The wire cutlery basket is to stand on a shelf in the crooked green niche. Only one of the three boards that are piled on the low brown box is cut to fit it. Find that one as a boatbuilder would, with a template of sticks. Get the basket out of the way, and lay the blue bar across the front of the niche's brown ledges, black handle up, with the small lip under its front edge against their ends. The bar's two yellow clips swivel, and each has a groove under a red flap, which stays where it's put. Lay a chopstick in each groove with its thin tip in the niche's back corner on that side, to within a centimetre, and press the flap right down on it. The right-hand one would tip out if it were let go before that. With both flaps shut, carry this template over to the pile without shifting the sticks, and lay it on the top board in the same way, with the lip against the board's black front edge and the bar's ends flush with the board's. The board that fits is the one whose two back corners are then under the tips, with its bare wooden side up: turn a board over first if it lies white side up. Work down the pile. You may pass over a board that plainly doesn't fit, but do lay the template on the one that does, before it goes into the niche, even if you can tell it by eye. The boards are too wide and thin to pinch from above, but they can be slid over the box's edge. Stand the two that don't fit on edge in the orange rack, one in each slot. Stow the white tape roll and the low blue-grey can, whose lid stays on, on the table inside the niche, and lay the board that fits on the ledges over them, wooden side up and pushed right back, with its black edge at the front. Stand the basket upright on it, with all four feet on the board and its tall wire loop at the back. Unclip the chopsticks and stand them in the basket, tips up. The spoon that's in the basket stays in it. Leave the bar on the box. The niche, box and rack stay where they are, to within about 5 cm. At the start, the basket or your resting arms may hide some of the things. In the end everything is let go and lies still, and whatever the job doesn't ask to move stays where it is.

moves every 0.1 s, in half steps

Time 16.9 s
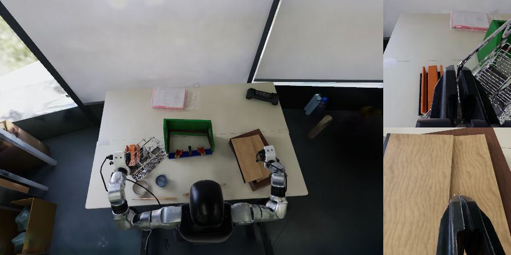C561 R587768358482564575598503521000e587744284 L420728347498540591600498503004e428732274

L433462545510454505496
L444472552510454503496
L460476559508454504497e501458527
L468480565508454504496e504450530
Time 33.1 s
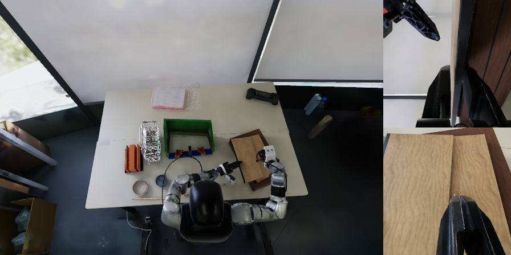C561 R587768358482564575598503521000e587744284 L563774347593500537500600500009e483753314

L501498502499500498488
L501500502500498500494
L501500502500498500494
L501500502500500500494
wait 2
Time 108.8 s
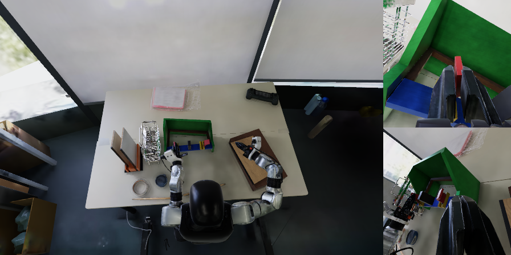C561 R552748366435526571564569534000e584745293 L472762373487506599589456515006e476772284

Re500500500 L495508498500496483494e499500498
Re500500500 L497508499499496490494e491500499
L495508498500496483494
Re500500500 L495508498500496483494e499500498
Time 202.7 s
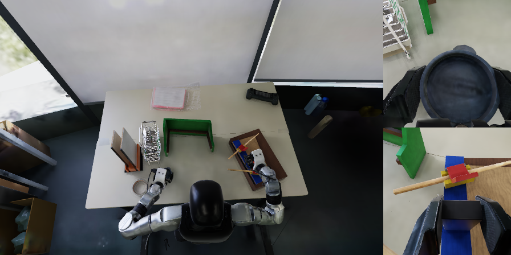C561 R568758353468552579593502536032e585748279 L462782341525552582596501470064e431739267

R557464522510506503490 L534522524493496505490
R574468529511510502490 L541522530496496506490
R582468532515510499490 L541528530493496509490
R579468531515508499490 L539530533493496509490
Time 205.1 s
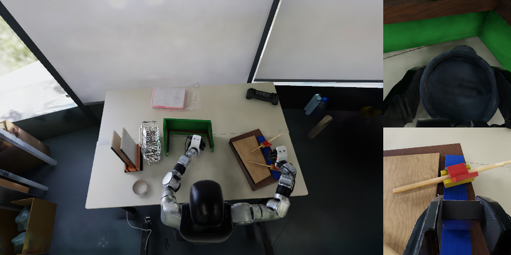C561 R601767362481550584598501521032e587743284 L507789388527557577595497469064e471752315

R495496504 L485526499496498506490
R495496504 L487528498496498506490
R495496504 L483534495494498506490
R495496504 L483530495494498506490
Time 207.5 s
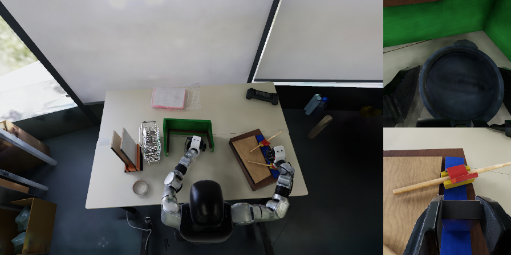C561 R599766364480548586597495525032e587744284 L507793389528556578595497468078e472753315

R460506508499472503490 L487518494493498505500
R464506506497474503490 L481492481494498506500
R466506506499474503490 L478464468494498506500
R471508502497478503490 L487456469
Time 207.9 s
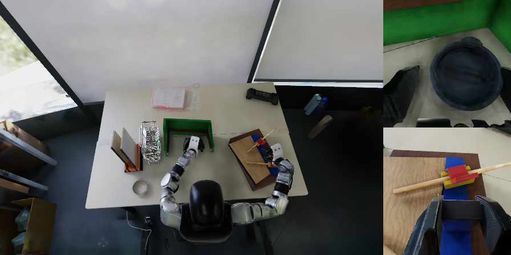C561 R595766365470548583593495536032e587743287 L503789386525558578595500470079e467753313

R472506499499478503490 L488452462
R470506500499476503490 L472458453494500500500
R472506499499480503490 L473468461494500500500
R472506499497482503490 L470482458492500501488
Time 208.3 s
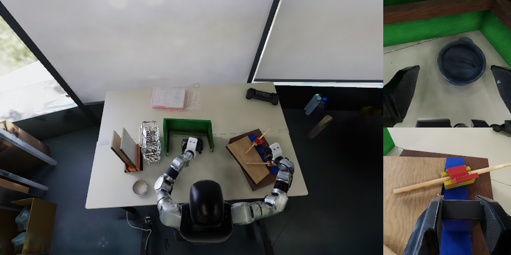C561 R593766366463547580589495544032e586743290 L500782380526558577595499469076e460754310

R472506499496480501490 L451498452491496503488
R470506500497478503490 L437500442491494503494
R476506498499484503490 L461496461494498500500
R483506495499490503490 L461496463494498500490
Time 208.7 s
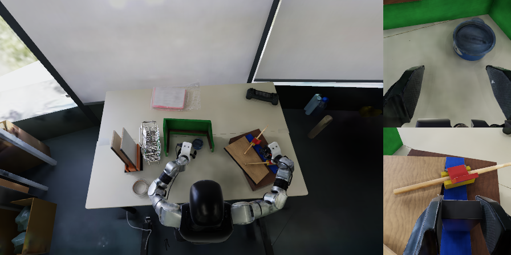C561 R590766367458548577586495550032e586742292 L492781372524561576596498471066e452756304

R485506495498492501490 L450502454492496503490
R485506495498492501490 L435504443491496503495
R485506495499492503490 L458500460494498502500
R486506497497492503490 L457498462494498500490
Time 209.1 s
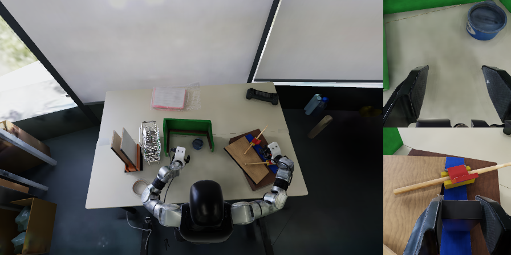C561 R590766367457548577586495551032e586742292 L484781364522563574596498473056e445755297

R486506497497492503490 L447502453492496501490
R486508497497494503490 L433504443491494503495
R486506497498494501490 L456500460492496503500
R489494498498494501490 L455498463494496502490
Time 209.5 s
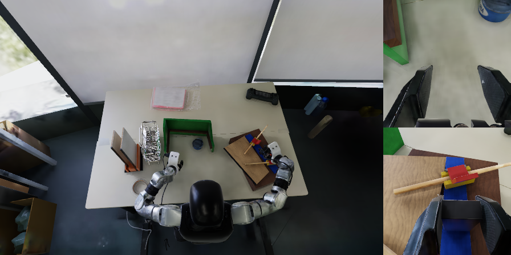C561 R590766367457548577586495551032e586742292 L475780356519566572597498476047e439753289

R493482498498494501490 L445502454492496503490
R495472498499494503490 L431502444491494503494
R496472499501494502490 L456494465494496500500
R499458504504494501490 L456494465496496499490
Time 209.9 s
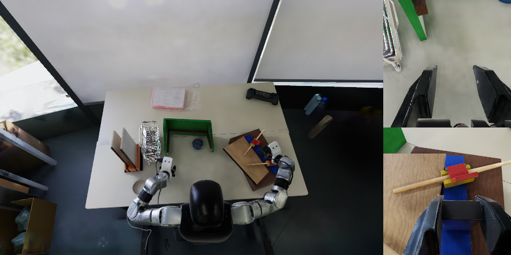C561 R590766366456551574585499552032e586740293 L467781348517569570597498478037e434748280

R501442508506494500490 L446498456494496500490e484474442
R504430511508496499490 L429500445493494505495e483464430
R502436512512496498490 L449492469498496505500
R503430509511496500490 L445490471498496507500
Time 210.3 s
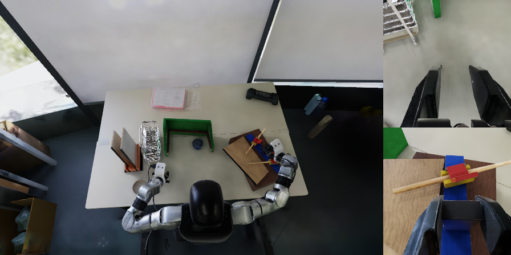C561 R591761366455553572585500553032e587737294 L459781340517572568598497480030e432743270

R501418510511496500490 L439494460495494504500
R507400513513498500490 L425498446492492507500
R501424510511496500490 L447490470498496505500
R498452507509496501490 L445490471498496507500
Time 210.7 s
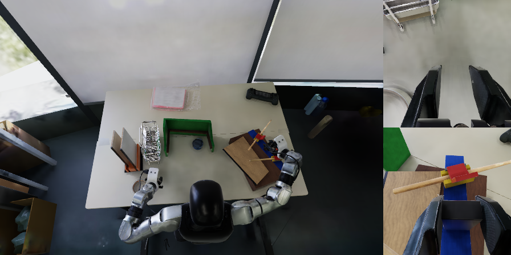C561 R592752367455551573585500553032e587732295 L450780332515574566598497482030e432738260

R498470505508496499490 L438496458496494506500
R499470504510498499490 L428500447492492507500
R498468505512496498490 L443494465496496506500
R498466505512496498490 L449496469496496506500
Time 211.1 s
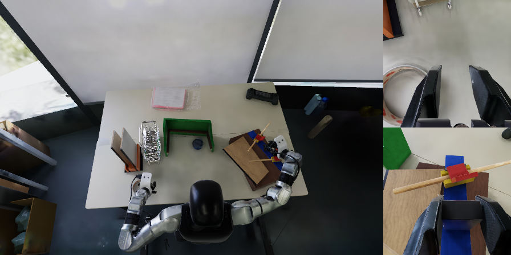C561 R592753366455553572585501553032e587732296 L442779325513575565599497484030e434735253

R496462508512496498490 L451502469493494505500
R496462508512496498490 L452504466493494505500
R496462508512496498490 L458504471493494505500
R496464508512496498490 L463504473493494505500
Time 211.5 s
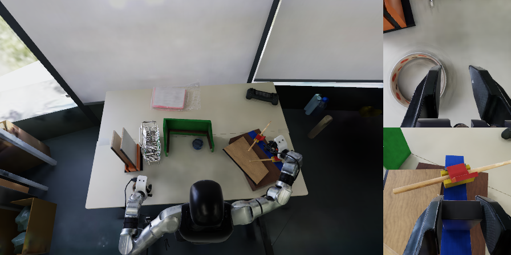C561 R592752366455553572585501552032e587732296 L437779321512575565599498485030e435734249

R494464508512496498490 L468504475493494505500
R494464508512496498490 L469506477493494505500
R494464508512496498490 L470506477492494503500
R496464508513496500490 L470506477492494503500
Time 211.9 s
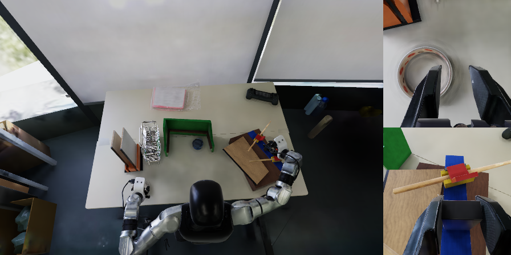C561 R592752366455553572585500553032e588732296 L435779319511576564599499485030e436733248

R496464508513496500490 L470508477492494503500
R496470508513496500490 L474508480492494503500
R498474505511496500490 L479508484492494503500
R498474505511498500490 L482506485492494503500
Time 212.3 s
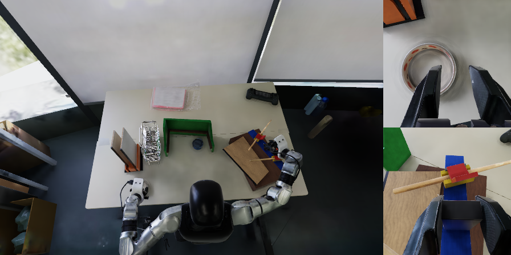C561 R592751366455552573585499553032e588732296 L433778318510576564599499485030e437732247

R496476506509498501490 L484508485492496503500
R496476506508498499490 L484508485492496503500
R496476506508498499490 L485508486492496503500
R496476506508496499490 L485508486492494501500
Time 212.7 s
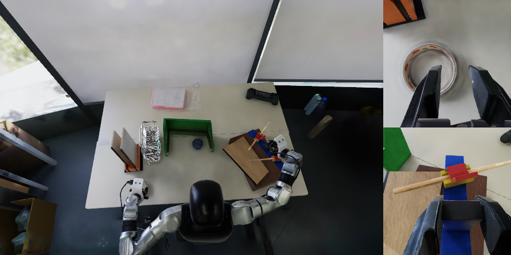C561 R592751367455551573585499553032e588732295 L433778318510576564599499485030e437732247

R496476506509496501490 L485508486492494501500
R498478505509498501490 L485508486492494501500
R497478503508498499490 L486508486492496503500
R497478503508498499490 L486508486492496503500
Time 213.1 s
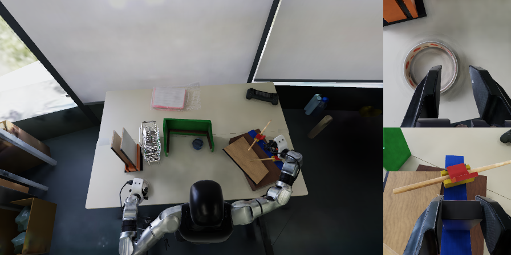C561 R592751366455552573585499553032e588732295 L433779318510577564599499486030e436732247

R496476506509496501490 L490506489494496502500
R498476505509496501490 L490506491494496502500
R498476505509498501490 L490506491
R497480503506498500490 L492504490
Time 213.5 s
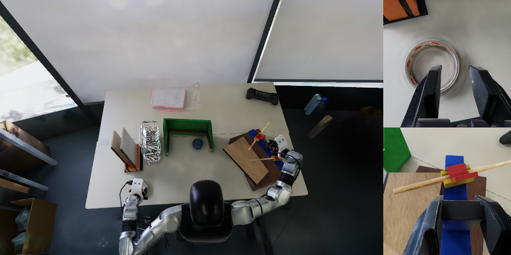C561 R592751367455551573585499553032e588732296 L432779317509577563599500487030e436732247

R497478503506498500490 L493504492
R496478506508496499490 L493504492
R496476506508496499490 L493506492
R498478505508498499490 L493506492
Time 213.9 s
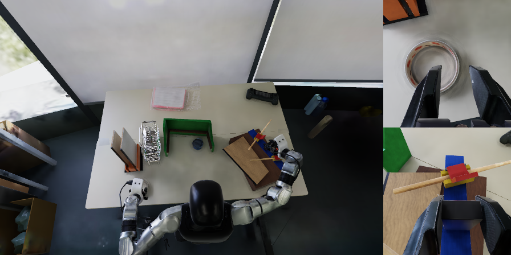C561 R592750367455551573585499553032e588732296 L432779317509577563599500487030e436732247

R498480505508498499490 L493506492
R497480503508498499490 L493506492
R497478503508498499490 L493506492
R496478506507496502490 L495504491
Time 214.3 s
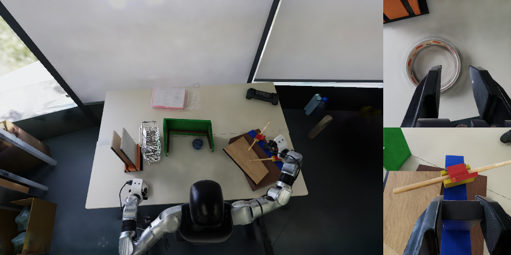C561 R592751366455551573585499553032e588732295 L432779317508578562599500487030e436732247

R496476506509496501490 L497504492
R498478505508498499490 L497500497
R497482503506498500490
R498478505506498500490
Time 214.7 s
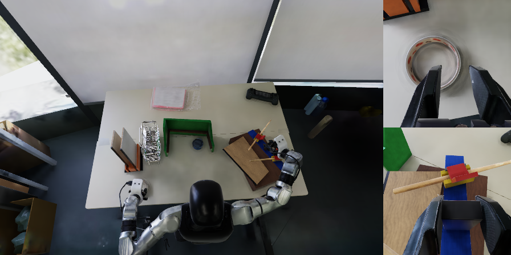C561 R592751366455551573585499553032e588732295 L431779316508578562599500487030e436731247

R498476505509498501490
R498478505508498499490
R499480503508498499490
R497478503508496499490
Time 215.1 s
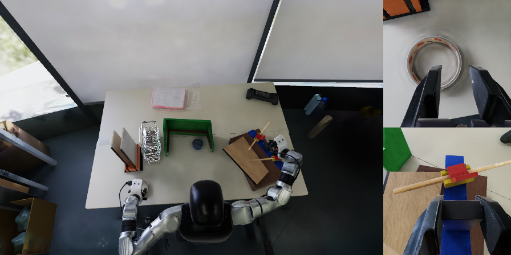C561 R592751366455551573585499553032e588732295 L431779316508578562599500488030e436731247

R498476505509498501490
R498476505509498501490
R498476505508498499490
R496476506509498501490 L508514506
R496476506509498501490 L517526511
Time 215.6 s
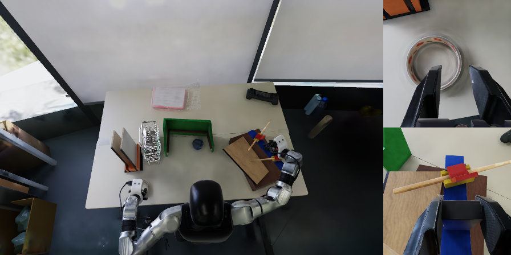C561 R592751366455551573585499553032e588732295 L432780317508578562599500488030e436732247

R498476505509496501490 L517540513
R497478503508496499490 L511544513
R498478505508498499490 L503542509
R496478506506498500490 L502528506
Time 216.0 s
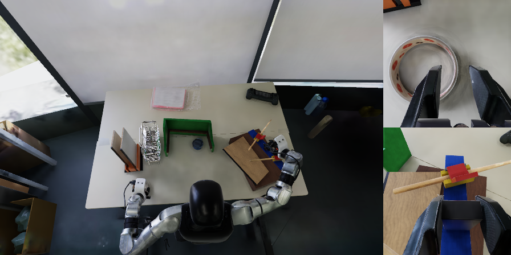C561 R592751367455551573585499553032e588732295 L434787319508578562599499488030e436736250

R496478506506498500490 L501522504
R498478505506498500490 L502518506
R499480503508498499490 L503518508
R499478503508498499490 L503518508
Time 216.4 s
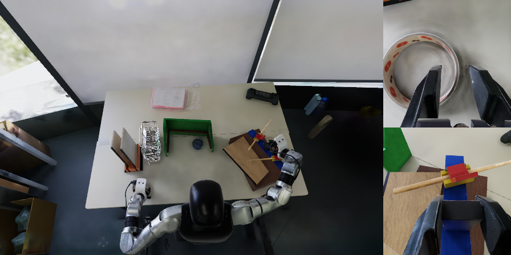C561 R592751366455552573585499553032e588732296 L434790320508579561599499488030e435737251

R498478505508496499490 L502518506
R496474506509496501490 L502518506
R498476505508498499490 L502516506
R497480503506498500490 L502510506502502499469
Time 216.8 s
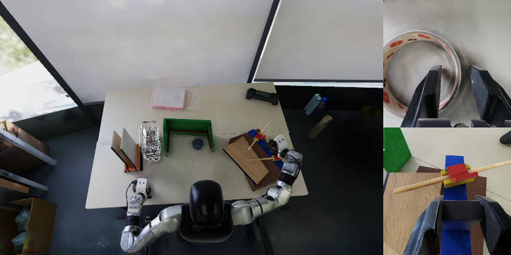C561 R592751367455551573585499553032e588732296 L434793321508579561599499488023e435739252

R497480503508498499490 L501504504502502499469
R498478505508496499490 L503500503502502499484
R498476505509496501490 L503500501502502499493
R498478505509498501490 L503500503503502501493
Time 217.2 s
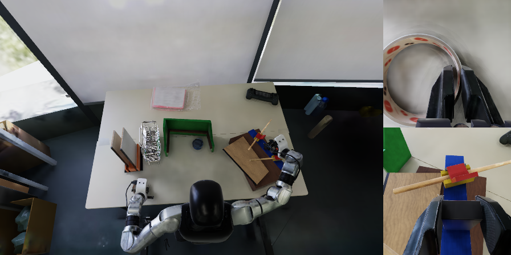C561 R592750367455551573585499553032e588732296 L433793321508578562599499488008e435739252

R497482503506498500490 L503500503503502501493
R497480503508498499490 L503500503
R496476506508498499490 L505500502
R496476506508496499490 L505500502
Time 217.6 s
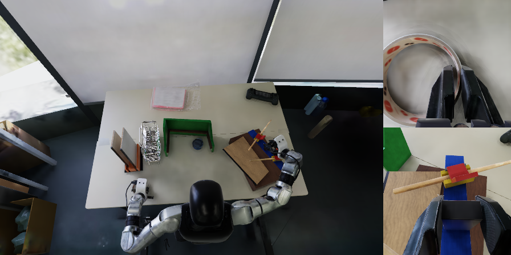C561 R592751366455551573585499553032e588732295 L433793321508578562599499488008e435739252

R496476506509496501490 L505500502
R498478505509498501490 L505500502
R497480503508498499490 L505500502
R497480503508498499490 L504500501
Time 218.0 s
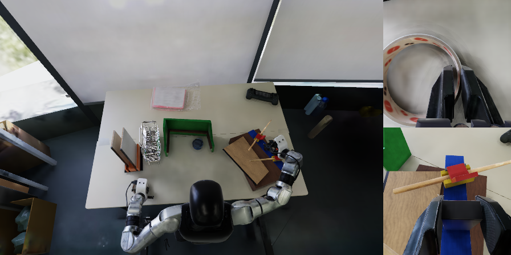C561 R592751366455552573585499553032e588732295 L434793321508578562599500487007e435739252

R496476506509496501490
R496476506509496501490
R496476506509498501490
R495480504506498500490
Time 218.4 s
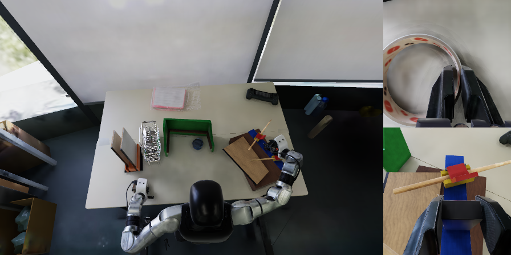C561 R592751367455551573585499553032e588732295 L434793321508578562599500487007e436739252

R495480504506498500490
R498478505509498501490
R498476505509496501490
R498476505509496501490
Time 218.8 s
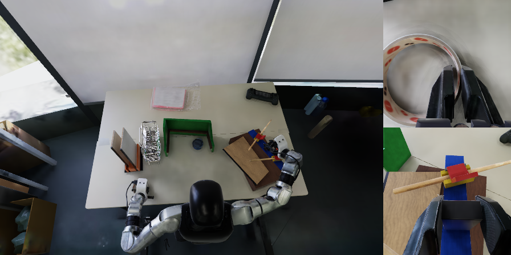C561 R592751367455551573585499553032e588732295 L434793321508578562599500487007e436739252

R498478505508498499490
R495480504508496499490
R495480504506496500490
R498478505506498500490
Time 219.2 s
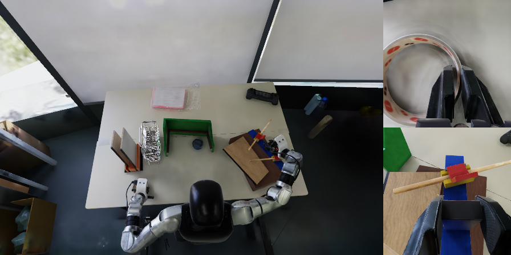C561 R592751367455551573585499553032e588732295 L434793321508578562599500487007e436739252

R498478505508498499490
R498480505508498499490
R497478503508498499490
R498478505508498499490
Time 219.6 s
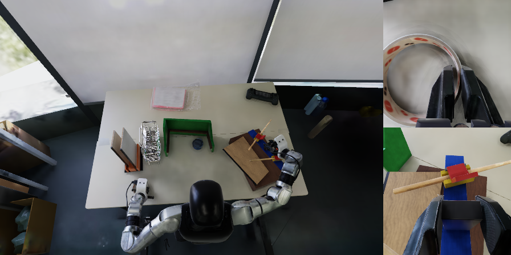C561 R592751366455551573585499553032e588732295 L434793321508578562599500487007e436739252

R498478505508498499490
R498478505509498501490
R498476505509498501490
R495478504507496502490 L505474502
R497478503507496502490 L512448504500502500493
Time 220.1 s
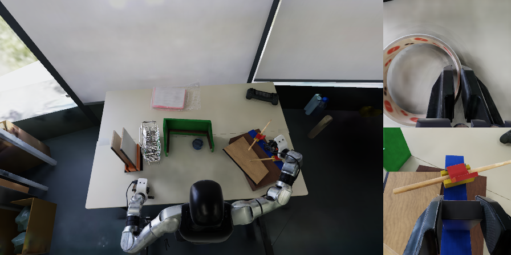C561 R592751367455551573585499553032e588732295 L435791321509578561599499486007e435739252

R498478505508498499490 L539448514506508498493
R498478505508498499490 L561462523510514499493
R496478506508498499490 L569480520510516499493
R498478505508498499490 L574488518510516499493
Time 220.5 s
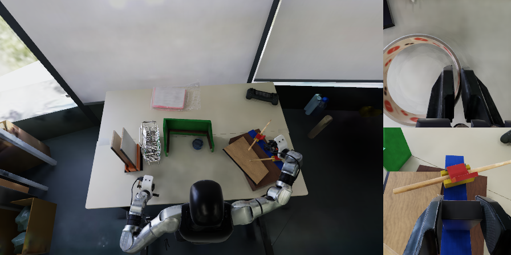C561 R592751367455551573585499553032e588732295 L444785324515575564598499478007e435738253

R498476505509498501490 L578494517510518499493
R497478503509496501490 L585494518509518497493
R497478503509496501490 L559498511504514499493
R498478505508498499490 L560500508504514499493
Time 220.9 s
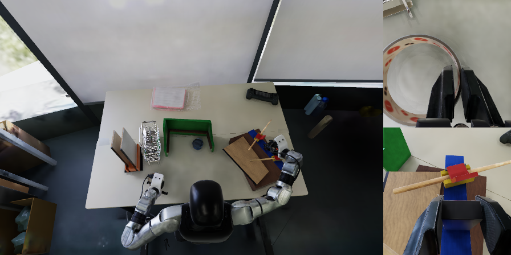C561 R592751367455551573585499553032e588732295 L457784327522571567595500469007e434742256

R498478505506498500490 L567500510506514498493
R496478506506498500490 L582496515508518497493
R498478505508498499490 L560502506504514499493
R499478504508498499490 L561504506502514499493
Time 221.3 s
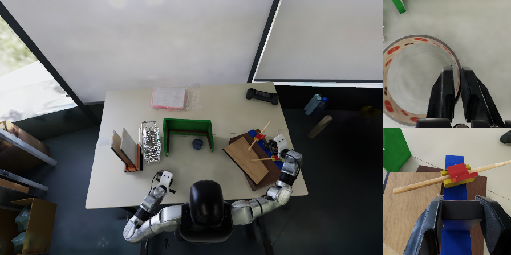C561 R592751367455551573585499553032e588732296 L469783330529568568592501460007e434746262

R497478503508496499490 L567502510504514499493
R497478503509496501490 L580500516506518498493
R498478505508498499490 L556506503502514499493
R498478505508498499490 L552508513500510500493
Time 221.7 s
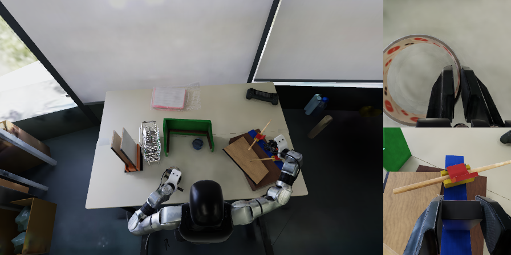C561 R592751367455551573585499553032e588732296 L481783334536564568588501452007e437752271

R498478505508498499490 L554504532501506502493e518528568
R497478503507498502490 L553504534500506500493e521528571
R497478503507498502490 L541516536492500503493
R497478503507498502490 L530518553491494503493
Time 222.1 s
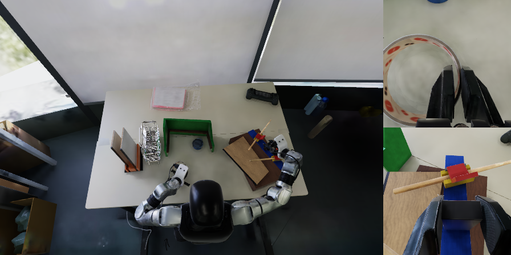C561 R592751367455551573585499553032e588732296 L489782342537563568587502451007e441757282

R498478505508498499490 L522514556491492503493
R498476505508498499490 L506518557487488505493
R498480505508498499490 L498516566487482505493
R497482503506498500490 L494512579487480505493
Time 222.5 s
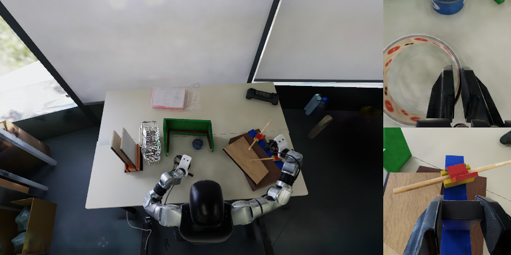C561 R592750367455551573585499553032e588732295 L492784354531568567591500458007e448759295

R497482503506498500490 L495512551491486503493
R497484503506498500490 L492510554491484503493
R499486503506498500490 L492506567491482503493
R499486503506498500490 L492504584491478505493
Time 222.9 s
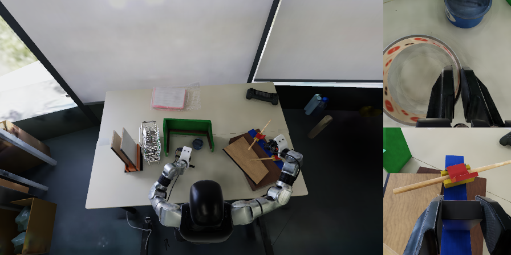C561 R592750367455551573585498553032e588732295 L491786365524573564594499467007e454758304

R497486503 L489508559493484505493
R497486503 L490506561493482505493
R497486503 L492502567493482505493
R497486503 L495500570492482503493
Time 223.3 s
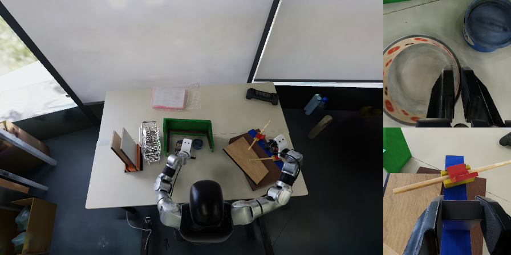C561 R592750367455550574585498553032e588732295 L491788375516577562597499477007e460753312

R499486503 L489502559495484504493
R499488503 L491498539499490503493
R499492503 L494502530501494504493
R499492503 L499502528501496504493
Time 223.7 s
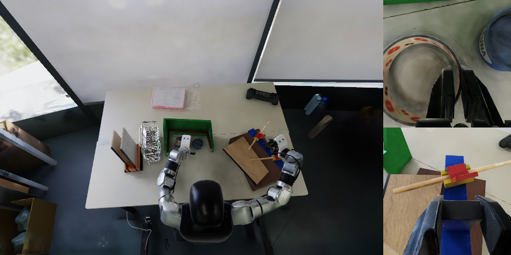C561 R592749367454550574584498554032e588732295 L489792380511580559599499484007e465749316

R499492503 L502500529
R499492503 L499496526503496503493
R499492503 L499496520505498502493
R499492503 L502500512
